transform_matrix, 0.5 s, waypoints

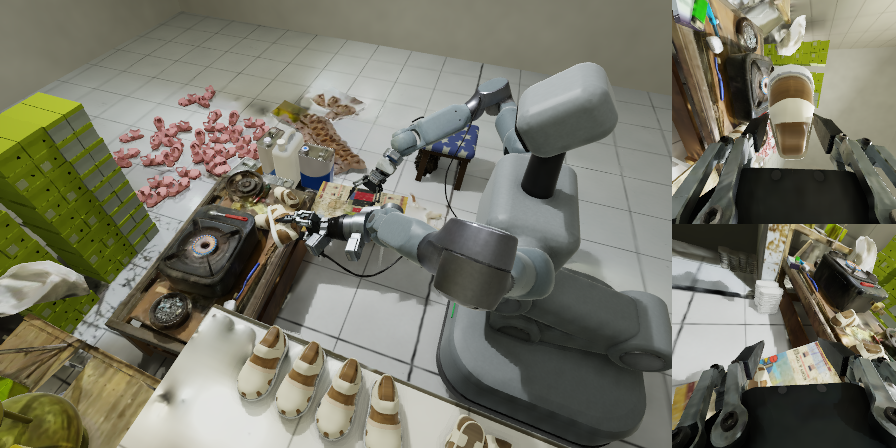R 485 -122 119, 35 74 -57, 92 -17 36, 78. L 580 232 350, 94 11 -31, 31 5 95, 59. Camera 220 738 1093, 24 -59 -77, -93 -37 0
right matrix: -0.169 0.919 0.355 0.485 0.647 -0.168 0.744 -0.122 0.743 0.356 -0.567 0.119; gripper: 0.078
left matrix: -0.120 0.306 0.944 0.580 0.993 0.050 0.110 0.232 -0.014 0.951 -0.310 0.350; gripper: 0.059

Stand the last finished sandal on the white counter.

right matrix: -0.127 0.981 -0.149 0.478 0.779 0.191 0.597 -0.215 0.614 -0.040 -0.788 0.050
left matrix: -0.477 0.006 0.879 0.568 0.771 0.483 0.415 0.308 -0.422 0.875 -0.235 0.371; gripper: 0.017
